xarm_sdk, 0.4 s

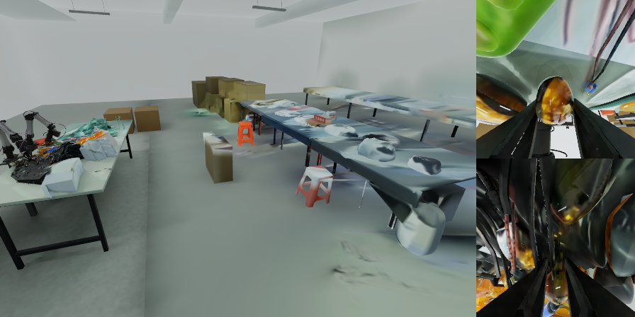R 241 -371 50, 26 2 -96, -96 8 -26, 25. L 185 212 22, -44 -7 -89, 15 -99 0, 46. Camera 1726 -3287 1052, 27 88 -39, 95 -30 0
right.set_servo_cartesian([241.4, -370.9, 50.0, -164.9, 2.1, -94.3])
right.set_gripper_position(235)
left.set_servo_cartesian([185.3, 211.7, 22.0, -180.0, 26.6, 8.8])
left.set_gripper_position(435)

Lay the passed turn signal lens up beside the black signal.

right.set_servo_cartesian([239.0, -365.7, 43.0, -165.3, 2.5, -94.1])
right.set_gripper_position(224)
left.set_servo_cartesian([192.1, 211.2, 17.1, -180.2, 25.0, 9.1])
left.set_gripper_position(1)
